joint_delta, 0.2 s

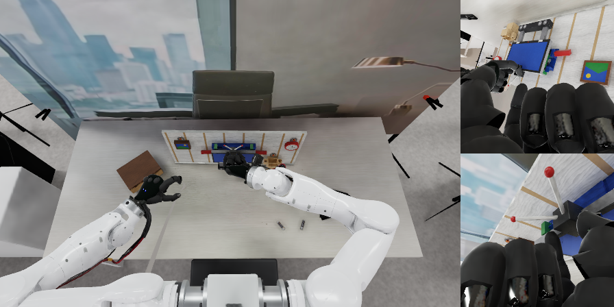R joints -27 -44 1 -105 -130 -12 -4, 516 -11 249, 89 -3 -45, -4 -100 -1, 28, tips -20 -128 193, -10 -163 193, -19 -118 105, -9 -115 98, 5 -116 88. L joints -112 -7 154 -123 8 -11 35, 368 193 279, 3 -86 -52, 99 -5 15, 31, tips -22 135 201, -15 169 194, -13 122 113, 1 121 103, 13 122 91. Camera 22 -5 1233, 45 1 -89, -2 -100 -2

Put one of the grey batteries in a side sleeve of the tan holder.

R512522512451515473513503t501499500i500500500 L500500500500500500500502t500500500i500500500r500500500l500500500
